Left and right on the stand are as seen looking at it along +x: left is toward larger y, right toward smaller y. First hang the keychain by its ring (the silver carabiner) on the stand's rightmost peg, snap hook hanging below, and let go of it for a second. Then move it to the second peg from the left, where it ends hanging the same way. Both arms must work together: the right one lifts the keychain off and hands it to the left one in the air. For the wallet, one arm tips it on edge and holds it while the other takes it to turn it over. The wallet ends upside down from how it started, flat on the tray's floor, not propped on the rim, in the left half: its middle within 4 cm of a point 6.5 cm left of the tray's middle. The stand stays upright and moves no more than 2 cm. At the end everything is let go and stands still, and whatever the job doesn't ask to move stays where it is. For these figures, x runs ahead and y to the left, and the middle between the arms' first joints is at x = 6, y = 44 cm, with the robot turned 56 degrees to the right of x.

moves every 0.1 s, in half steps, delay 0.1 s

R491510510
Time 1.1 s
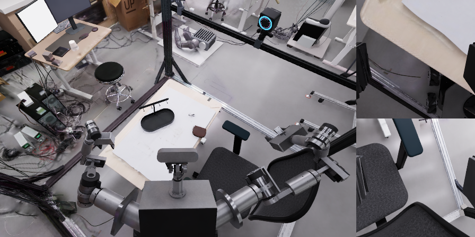C558 R629720363500583556580467550072e674710324 L386787372498600502600502503072e364772344

R480518517501498504500
R464540537502498509500
R449558554503496511500
R437574565503496511500
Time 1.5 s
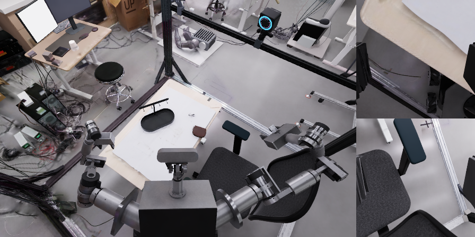C558 R623726369497582557581468550072e674714325 L386787372498600502600502503072e364772344

R429582573502496513500
R428588575502496513500
R428588575502496513500
R429588573500496513500
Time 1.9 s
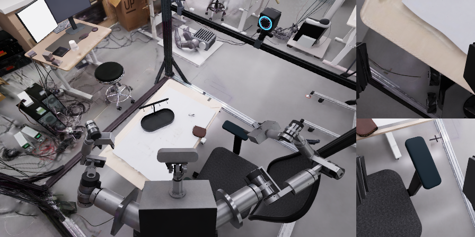C558 R608742386487579560582474551072e674720326 L386787372498600502600502503072e364772344

R430588573501498511500
R430588573501498511500
R431590571501496511500
R433590572501496511500
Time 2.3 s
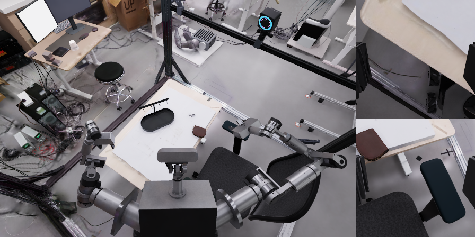C558 R592760403478575562583481552072e672712328 L386787372498600502600502503072e364772344

R432590574501496511500e439414572
R432592574501496511500e424434588
R432592574502496509500
R428592575501498511500
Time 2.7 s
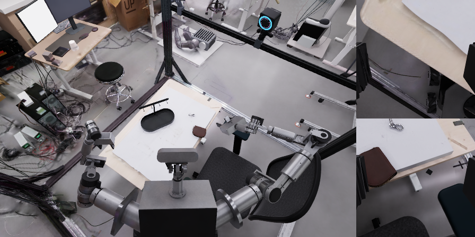C558 R577778419469571563583487554072e660698343 L386787372498600502600502503072e364772344

R426590574501498511500
R426590574503496511500
R428590575502496513500
R430590575502498513500
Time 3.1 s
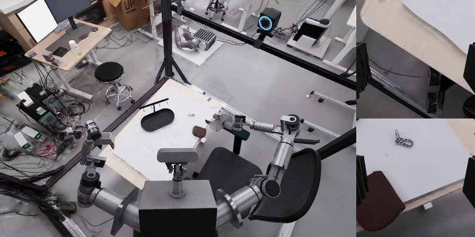C558 R562796436462566565583493556072e643704361 L386787372498600502600502503072e364772344

R430588575503498511500
R434586568502498509500
R441584566500500508500
R455572553
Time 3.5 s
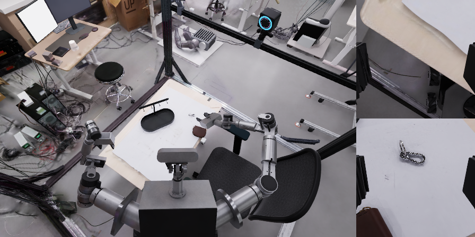C558 R547814452456561565582498558072e626720371 L386787372498600502600502503072e364772344

R466560544501500502500
R477538529
R487526517
R493510508
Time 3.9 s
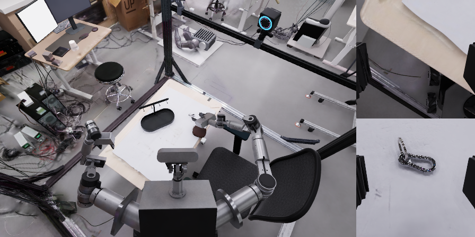C558 R541825460454560565581499558072e613729374 L386787372498600502600502503072e364772344

R499500504
R499496502
R501496504
R501496504
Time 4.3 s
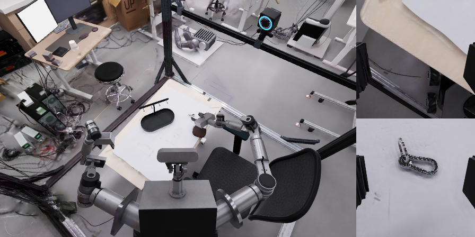C558 R540826460454560565581499558072e611729374 L386787372498600502600502503072e364772344

R501496504
R499496502
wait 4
R494502505500494500490
R487506509500488500490
R474508517500476500473
R467514521501468498475
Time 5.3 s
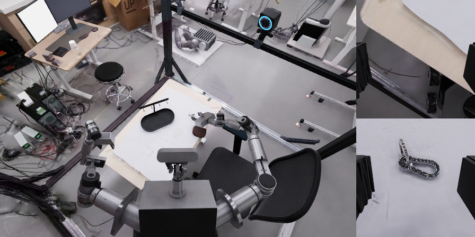C558 R539827462449560562578501563055e605729375 L386787372498600502600502503072e364772344

R469516522501474496481
R474522517501482498487
R480522511501490498494
R486522511
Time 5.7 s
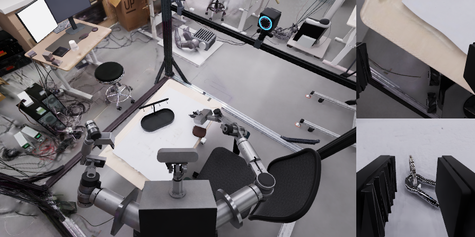C558 R533829467440560553567500575029e591735374 L386787372498600502600502503072e364772344

R488516507
R491512502
R498506501500500500472
R500502500500500500472
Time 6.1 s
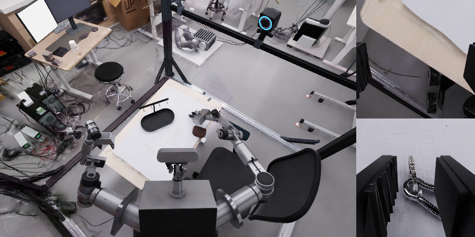C558 R531832468440560553566500575016e587741373 L386787372498600502600502503072e364772344

hold
hold
hold
hold
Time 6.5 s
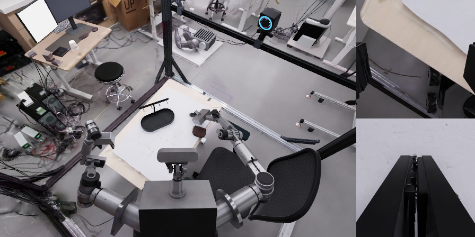C558 R531832468440560553566500575002e588741373 L386787372498600502600502503072e363772344

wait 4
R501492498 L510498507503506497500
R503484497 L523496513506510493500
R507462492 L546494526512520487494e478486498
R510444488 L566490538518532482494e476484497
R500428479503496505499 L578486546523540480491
